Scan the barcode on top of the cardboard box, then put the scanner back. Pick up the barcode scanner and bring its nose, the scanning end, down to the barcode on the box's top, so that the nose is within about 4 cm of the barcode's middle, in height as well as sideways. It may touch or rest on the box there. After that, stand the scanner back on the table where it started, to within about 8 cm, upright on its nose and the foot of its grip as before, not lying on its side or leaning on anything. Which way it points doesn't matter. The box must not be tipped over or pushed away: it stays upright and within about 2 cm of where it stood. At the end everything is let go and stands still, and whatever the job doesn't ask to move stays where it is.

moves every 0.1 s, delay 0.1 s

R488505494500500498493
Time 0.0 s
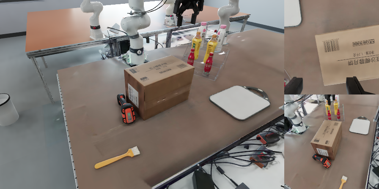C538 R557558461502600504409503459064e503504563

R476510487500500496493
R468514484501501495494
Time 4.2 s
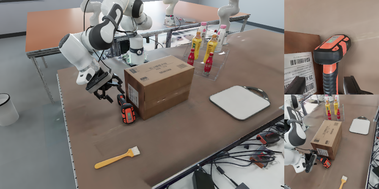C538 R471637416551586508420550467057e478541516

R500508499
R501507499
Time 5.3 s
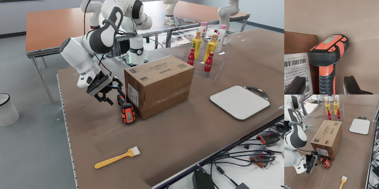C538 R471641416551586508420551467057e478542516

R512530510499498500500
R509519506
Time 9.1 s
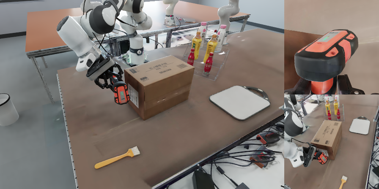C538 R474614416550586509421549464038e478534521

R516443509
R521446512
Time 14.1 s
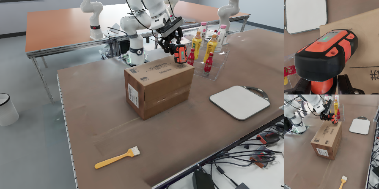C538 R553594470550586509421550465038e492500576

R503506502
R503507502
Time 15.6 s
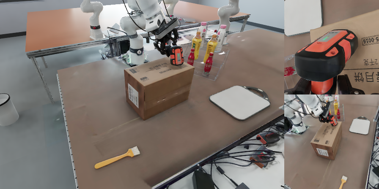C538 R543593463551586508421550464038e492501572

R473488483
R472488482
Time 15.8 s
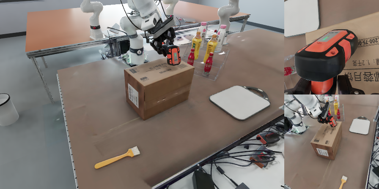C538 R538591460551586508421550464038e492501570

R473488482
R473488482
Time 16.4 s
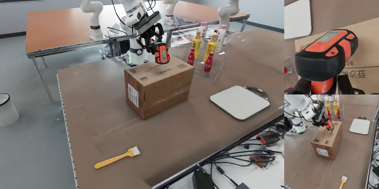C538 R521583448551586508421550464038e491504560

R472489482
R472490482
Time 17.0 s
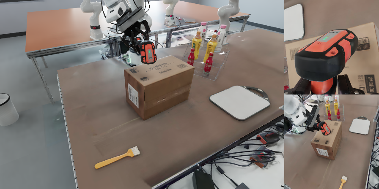C538 R503577436550586508421550464038e489510547

R472498480
R472504480
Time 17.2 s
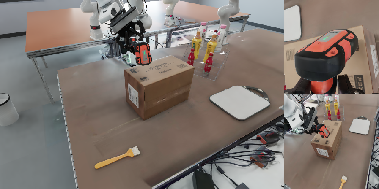C538 R497577432550586508421550464038e487514541

R472510481
R473513482
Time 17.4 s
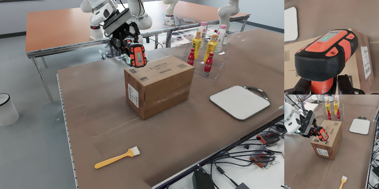C538 R491580427550586509421550464038e485518536

R477517485
R481521487
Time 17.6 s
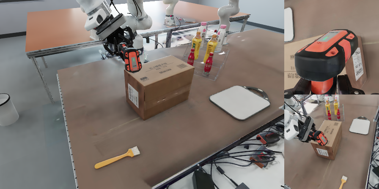C538 R486583424550586509421550464038e483521531

R482526488
R484528489
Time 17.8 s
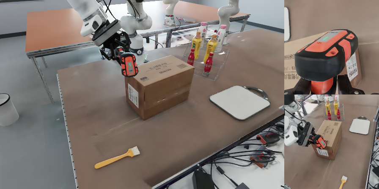C538 R482589421550586509421550464038e482525528

R487530492
R490530493
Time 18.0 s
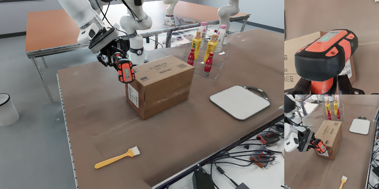C538 R479596420550586509421550464038e481528525

R492532494
R493533496
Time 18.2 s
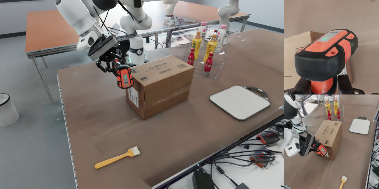C538 R478603418550586509421550464038e480530524

R494533497
R496533497
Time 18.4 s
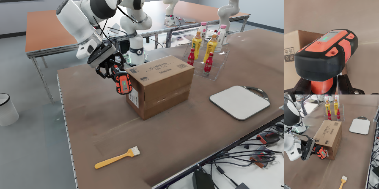C538 R476610418550586509421550464038e480532522

R496534498
R496534499
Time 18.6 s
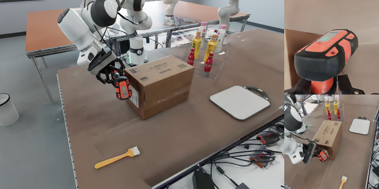C538 R476617417550586509421550464038e480534521

R497533499
R499533499
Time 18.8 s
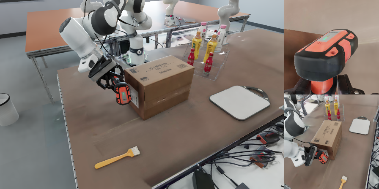C538 R475625417550586509421550464038e480536519

R499534500
R500534500
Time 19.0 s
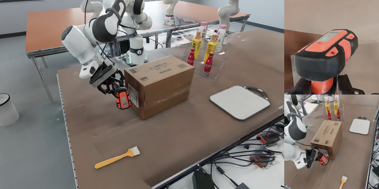C538 R475632417550586509421550464038e480538518

R500533500
R500533500
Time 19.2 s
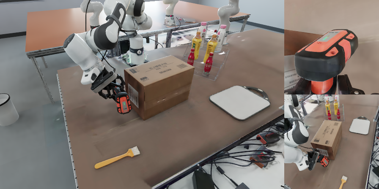C538 R475639417550586509421550464038e480540517

R499519501
R500515501
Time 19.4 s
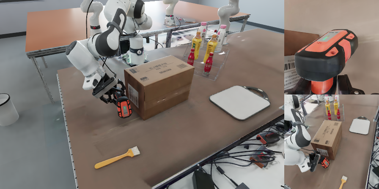C538 R475646417550586509421550464038e480542516

R501514501
R501520501
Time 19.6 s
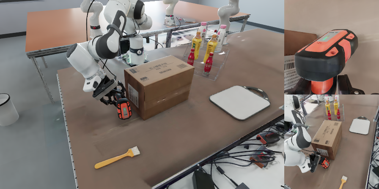C538 R475648417550586509421550464038e480544515

R500519501
R500511501
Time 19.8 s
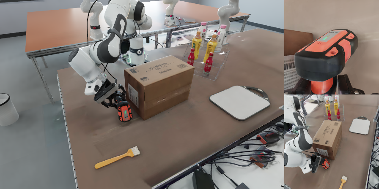C538 R475653417550586509421550464038e480545514

R500507501
R500508501
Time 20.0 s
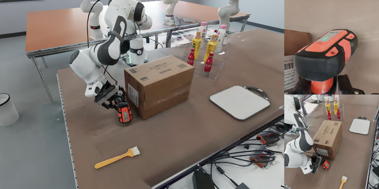C538 R475654417550586509421550464038e480546514

R500505500
R500504500
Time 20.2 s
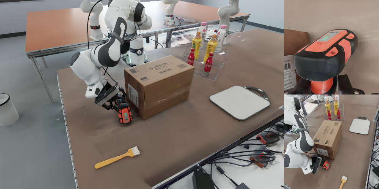C538 R476656417550586509421550464038e480546513

R499504500
R499507501
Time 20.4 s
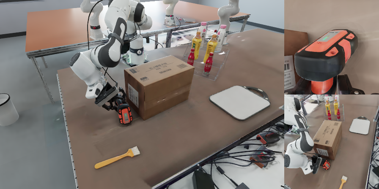C538 R476656417550586509421550464038e480547513

R500507500
R500503500
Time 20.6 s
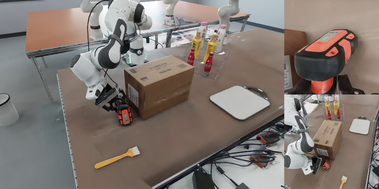C538 R475658417550586509421550464038e479547513

hold
hold
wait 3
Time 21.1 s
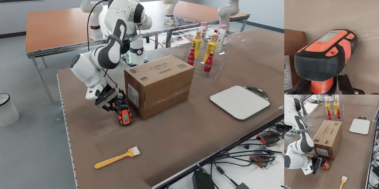C538 R475658417550586509421550464038e479547513

hold
hold
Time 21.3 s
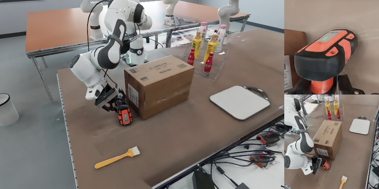C538 R475658417550586509421550464038e479547513

hold
R500501500500500500521
R500501500500500500521
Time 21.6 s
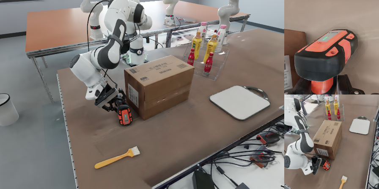C538 R475658417550586509421550464038e479548513

R500501500500500500521
R500500500500500500516
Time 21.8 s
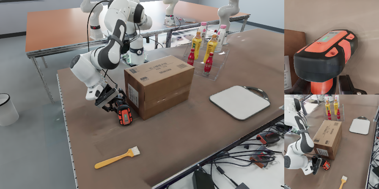C538 R476659417550586509421550464049e479548513

R499497501500500500510
R499498502
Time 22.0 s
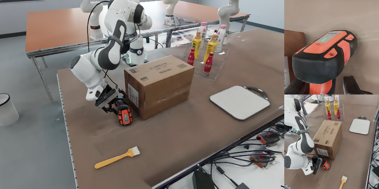C538 R475659417550586509421550464059e479548513

R500498502
R500498502
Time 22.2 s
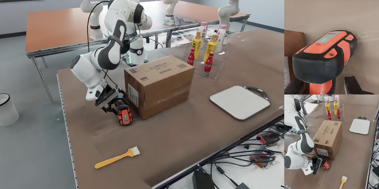C538 R476658417550586509421550464059e479548513

R500498502
R500498502
R500498502
R500498502
hold
R494491500500500500505
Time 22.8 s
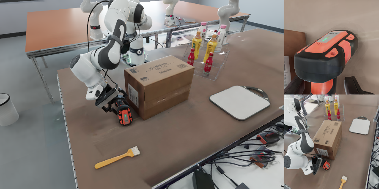C538 R476658417551586509421550464059e479548513

R488481499500500500505
R480467497
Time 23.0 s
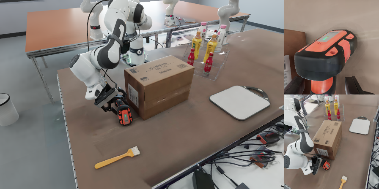C538 R473655417550586508421550464064e478547514

R477460496
R477460496
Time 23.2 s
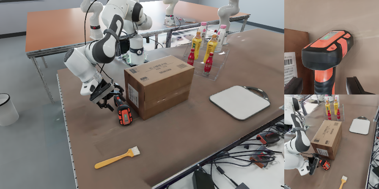C538 R468646416551586508421550464064e476546515

R478462496
R487480498
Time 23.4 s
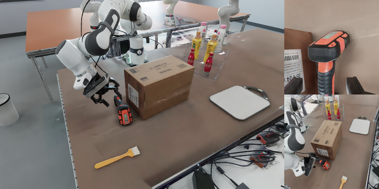C538 R464638415551586508421550464064e473545515

R496495499
R502506499
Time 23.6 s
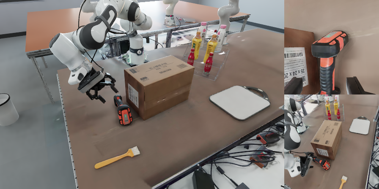C538 R462636415551586509421551464064e473546515

R502503498
hold
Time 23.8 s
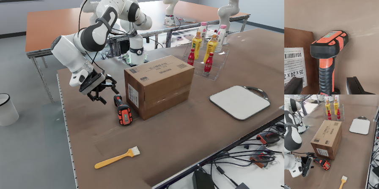C538 R463637415551586509421550464064e473546515

hold
hold
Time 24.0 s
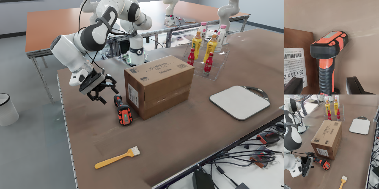C538 R463637415551586509421550464064e473546515

hold
hold
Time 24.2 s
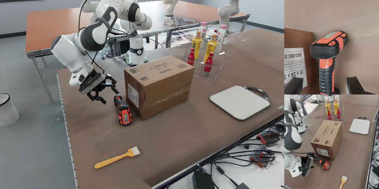C538 R463637415551586509421550464064e473546515

hold
hold
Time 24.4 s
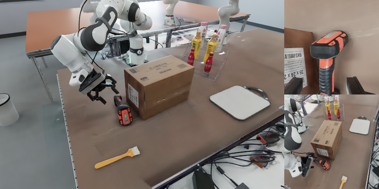C538 R463637415551586509421550464064e473546515

hold
hold
